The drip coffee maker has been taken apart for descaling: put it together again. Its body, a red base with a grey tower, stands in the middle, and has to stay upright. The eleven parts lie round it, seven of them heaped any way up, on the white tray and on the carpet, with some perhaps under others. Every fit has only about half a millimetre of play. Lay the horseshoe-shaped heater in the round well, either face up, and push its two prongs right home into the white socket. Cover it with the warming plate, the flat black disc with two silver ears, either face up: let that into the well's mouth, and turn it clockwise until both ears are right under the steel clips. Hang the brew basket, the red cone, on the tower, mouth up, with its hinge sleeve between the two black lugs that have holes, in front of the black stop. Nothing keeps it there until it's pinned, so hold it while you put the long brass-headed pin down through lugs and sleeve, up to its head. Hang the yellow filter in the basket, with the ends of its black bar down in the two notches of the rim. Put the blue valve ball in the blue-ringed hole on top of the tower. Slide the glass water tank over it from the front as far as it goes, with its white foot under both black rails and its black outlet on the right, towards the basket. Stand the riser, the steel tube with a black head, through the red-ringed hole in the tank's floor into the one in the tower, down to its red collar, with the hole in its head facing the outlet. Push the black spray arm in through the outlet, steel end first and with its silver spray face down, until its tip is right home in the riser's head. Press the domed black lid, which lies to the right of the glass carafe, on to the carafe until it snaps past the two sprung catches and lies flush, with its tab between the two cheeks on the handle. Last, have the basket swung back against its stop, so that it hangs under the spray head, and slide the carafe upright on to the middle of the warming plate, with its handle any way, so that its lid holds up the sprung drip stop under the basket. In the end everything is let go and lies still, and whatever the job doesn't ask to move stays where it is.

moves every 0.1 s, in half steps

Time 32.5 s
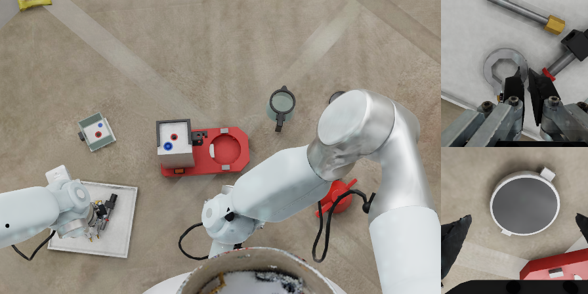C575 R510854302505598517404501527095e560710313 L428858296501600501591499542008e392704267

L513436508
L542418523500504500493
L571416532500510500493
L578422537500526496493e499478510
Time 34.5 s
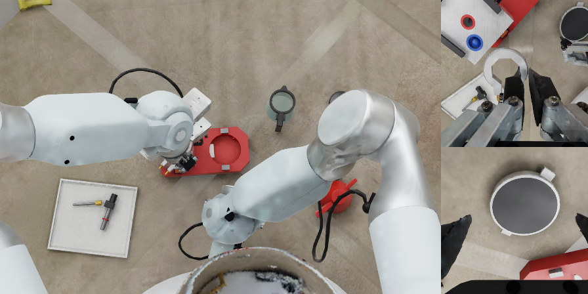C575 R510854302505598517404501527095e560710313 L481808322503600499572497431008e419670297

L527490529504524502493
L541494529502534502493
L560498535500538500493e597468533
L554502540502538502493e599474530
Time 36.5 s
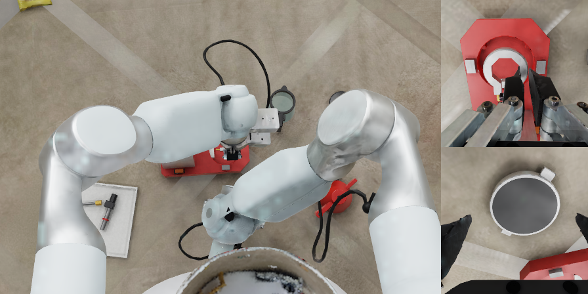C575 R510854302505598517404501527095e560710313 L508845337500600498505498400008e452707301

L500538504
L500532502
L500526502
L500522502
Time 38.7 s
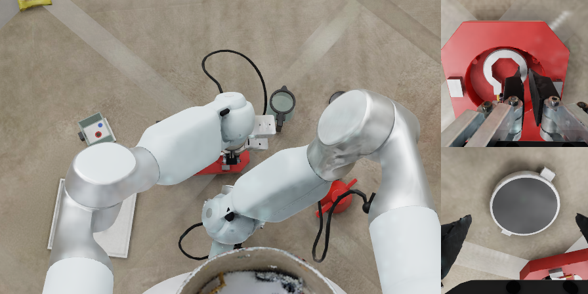C575 R510854302505598517404501527095e560710313 L508858337501600498506498400008e454726291

L488500501e487488507
L486500502
L492500501
L496500502
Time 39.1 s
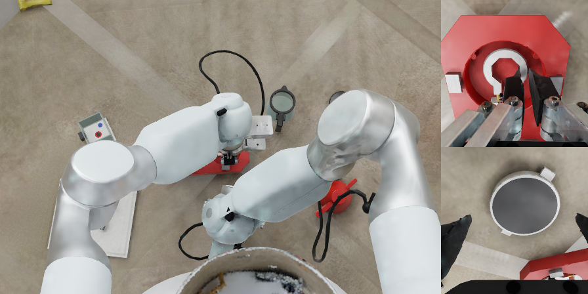C575 R510854302505598517404501527095e560710313 L506858337501600498506498400008e453725292

L496500504
L496500504
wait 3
L494498501
L488498501
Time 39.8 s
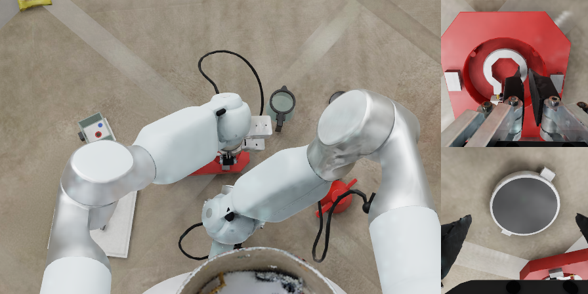C575 R510854302505598517404501527095e560710313 L505858337501600498506498400008e452725292

L488498501
L492500501
hold
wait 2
L498500502502498500514
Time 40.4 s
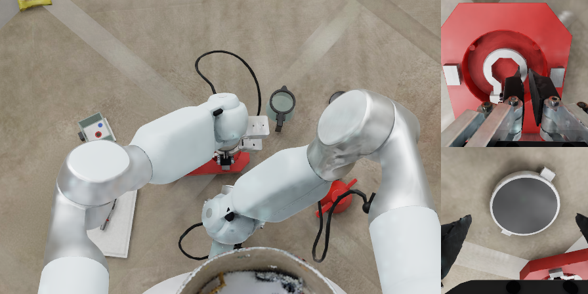C575 R510854302505598517404501527095e560710313 L504858337501600499506499400009e451725292

L498500502502498500507
hold
L504500498
L504500498
L504500498
L502500496
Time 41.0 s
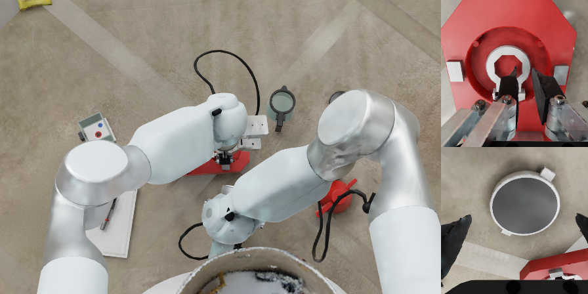C575 R510854302505598517404501527095e560710313 L504858338501600499507499400015e451725292

hold
hold
hold
hold
R498504502498498500500 L500476500
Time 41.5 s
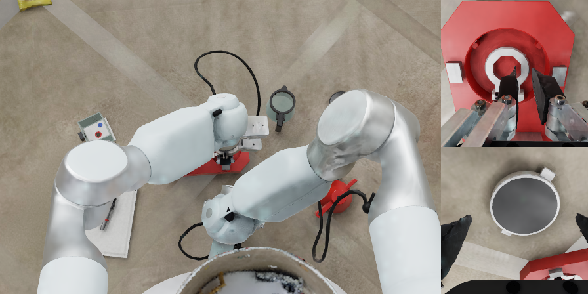C575 R510854302505598517404501527095e560710313 L504858337501600499507499400015e450725292

R498508502 L500456500
R498506504498500502500e527522491 L504454504
R498508500e536530488 L506462501
R502510500 L500468500e494458521
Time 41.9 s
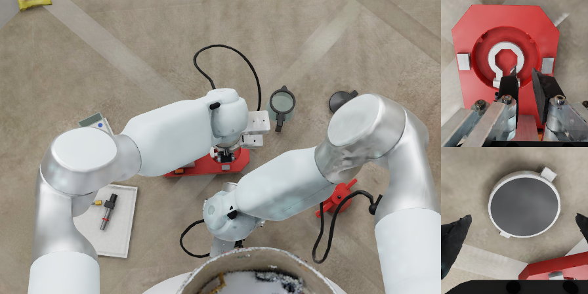C575 R510855303505599516403500526095e564713311 L504849337501600499508499400015e446717296

R498510500 L496472504e494466517
R498508502e519524488 L498478502
R498506502e526528485 L498484500
R500506498 L500484502
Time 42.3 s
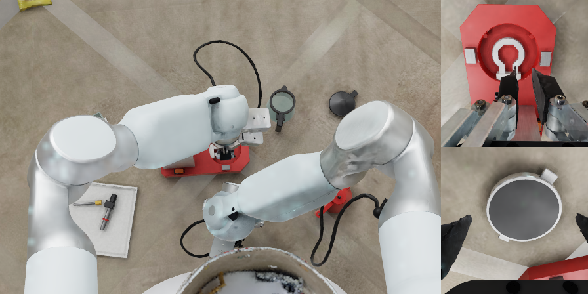C575 R510857303505599516403500526095e567717310 L504845337501600499507499400015e446711299

R500506500 L500484500
R500506502 L500486502
R500506502e522524484 L500492500
R498506502e526530481
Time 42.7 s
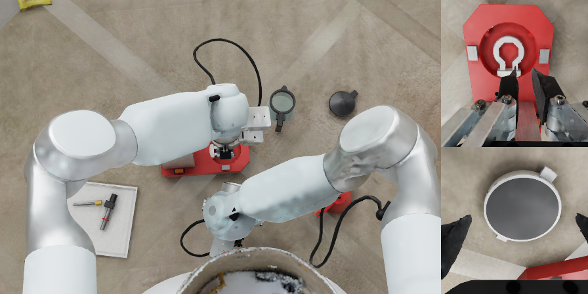C575 R510858303505599516403500525095e569720308 L504843337501600499507499400015e446708300

R500506496
hold
hold
hold
hold
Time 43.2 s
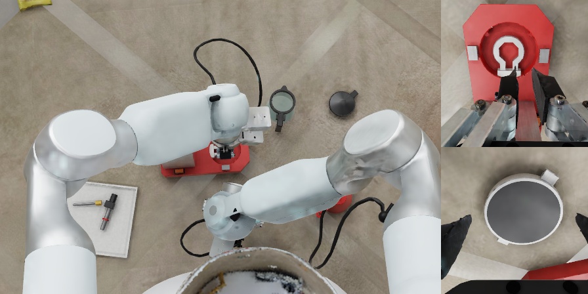C575 R510858303504599515403500526095e571721307 L504843337501600499507499400015e446708300

R500500500500500500460
R500500500500500500460
R500500500500500500460
R500500500500500500460
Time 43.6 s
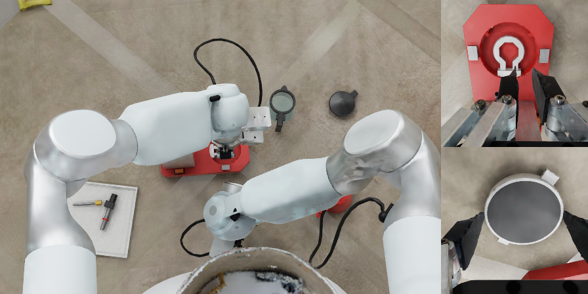C575 R510858303505599515403500526076e571721307 L504843337501600499507499400015e446708300

R500500500500500500460
R500500500500500500460
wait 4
L496470500
L492440499
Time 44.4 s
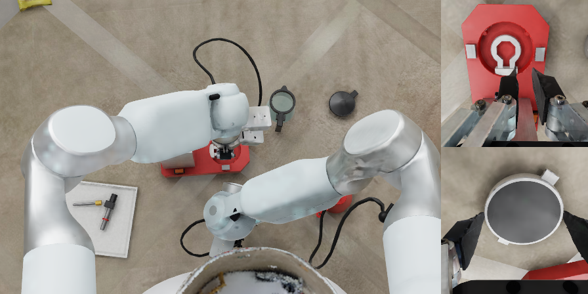C575 R510858303505599515403500526076e571721307 L504839337501600499508499400015e445703302

L489428505
R500474504500494500490e524498499 L484420498
R499448506500488500490e536484506 L481406494
R495456507498482502490 L468416496
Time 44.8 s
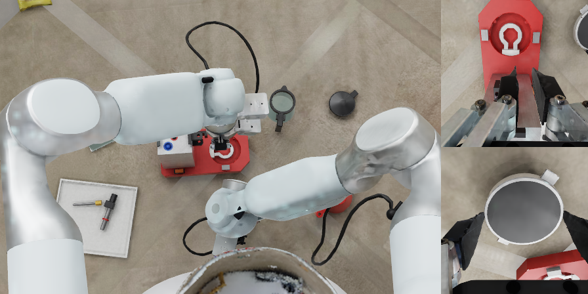C575 R510852304504599515402501520076e575720307 L501821337501600500507499400015e442685305

R490472513498476502490 L457436491
R496482518498476500490 L455452485
R497488522498476500490e509488505 L449462488
R495492528500474500490e512492503 L439474485e465446488
